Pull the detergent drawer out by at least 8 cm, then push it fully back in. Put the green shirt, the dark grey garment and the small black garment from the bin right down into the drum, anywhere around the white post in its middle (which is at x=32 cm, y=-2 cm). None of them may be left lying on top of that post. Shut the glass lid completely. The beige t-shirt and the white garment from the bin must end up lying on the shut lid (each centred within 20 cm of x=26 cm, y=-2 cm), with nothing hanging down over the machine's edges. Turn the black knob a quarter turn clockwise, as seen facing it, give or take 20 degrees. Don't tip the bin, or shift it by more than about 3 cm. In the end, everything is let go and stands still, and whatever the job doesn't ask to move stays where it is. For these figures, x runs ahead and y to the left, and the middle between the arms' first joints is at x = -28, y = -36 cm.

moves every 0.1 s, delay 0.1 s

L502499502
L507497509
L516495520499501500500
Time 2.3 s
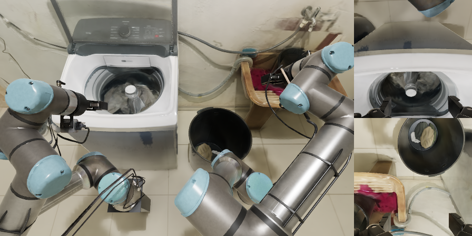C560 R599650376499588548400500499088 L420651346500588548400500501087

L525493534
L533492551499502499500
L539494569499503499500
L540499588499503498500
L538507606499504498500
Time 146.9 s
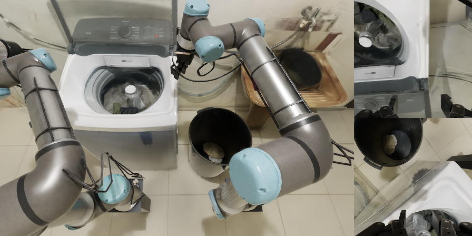C560 R504658394484599505438494422044 L358637401507571570401500510069

R569441493502493505500
R554454494502495504500
R537468496501496503500
R521482497
R510491499
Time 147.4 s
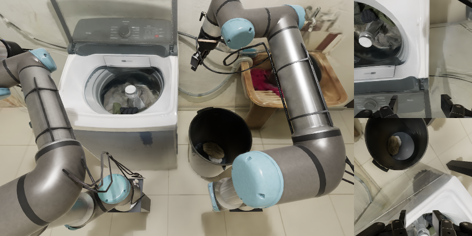C560 R521643393480598505443493418044 L358637401507571570401500510069

R505496499
R502498500
hold
hold
hold
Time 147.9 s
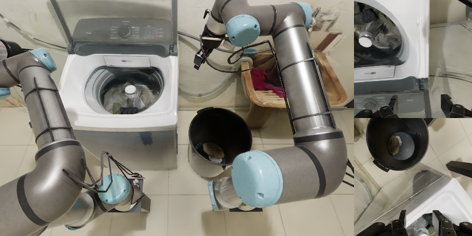C560 R523642393479598505444492417044 L358637401507571570401500510069

hold
L500499501
L500497504500498498500
L500493509500496497500
L501488515500494494500
L502483522500491492500
L503478528500489490500
L505474534499487488500
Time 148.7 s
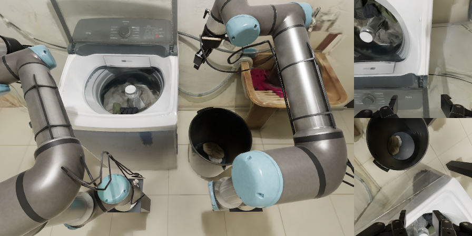C560 R523642393479598505444492417044 L358634404507570571400504505069

L507469540499484486500
L509466545499482484500
L511462549500480482500
L514460553500479480500
L517457556501477479500
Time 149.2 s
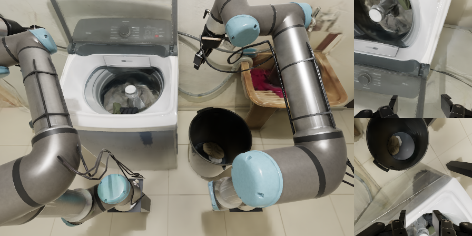C560 R523642393479598505444492417044 L360625417505570571402519489069

L520456558501476478500
L523454559501475476500
L526454560502475475500
L529454560502475474500
L532454559503475474500
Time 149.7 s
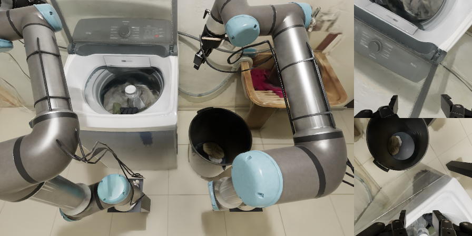C560 R523642393479598505444492417044 L365611434503568574415541466069

L535455558503475473500
L537456555503475473500
L539458553503475473500
L540460550503476473500
L540462547503477473500
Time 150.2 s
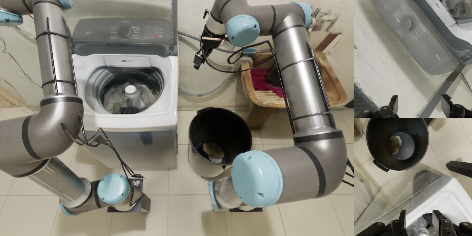C560 R523642393479598505444492417044 L375597451502564577441563449069

L540464543504478474500
L539467539504480475500
L538470535504482476500
L536473531503483478500
L533477527503485480500
